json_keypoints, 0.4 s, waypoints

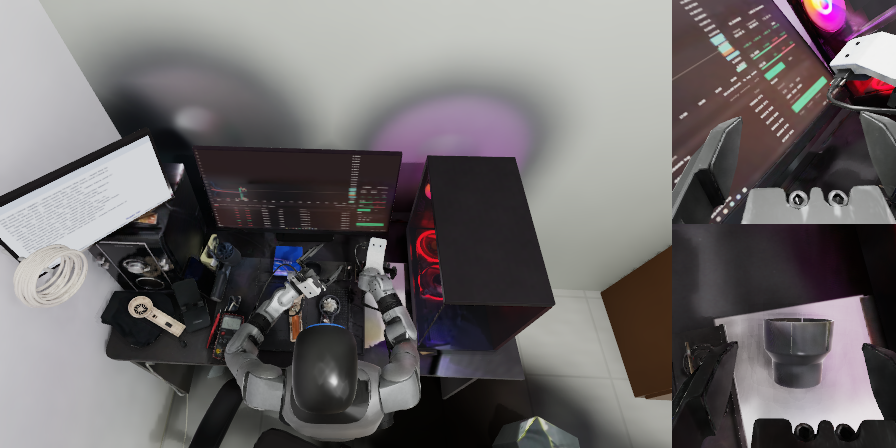R 411 -153 57, 61 -30 -73, -26 -95 17, 82. L 372 8 194, 65 -72 23, -54 -66 -53, 80. Camera -151 10 1206, 53 -2 -85, 1 -100 2
{"right": {"points": [337.7, -116.3, 144.9, 424.6, -104.4, 48.5, 397.7, -201.2, 66.3]}, "left": {"points": [293.8, 95.1, 166.0, 344.6, -24.6, 167.5, 399.0, 41.1, 220.1]}}

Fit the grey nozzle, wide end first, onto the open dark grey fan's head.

{"right": {"points": [356.2, -131.2, 121.0, 442.6, -115.0, 24.3, 415.6, -213.9, 39.0]}, "left": {"points": [293.7, 94.9, 166.0, 344.4, -25.1, 167.4, 399.3, 41.5, 220.5]}}
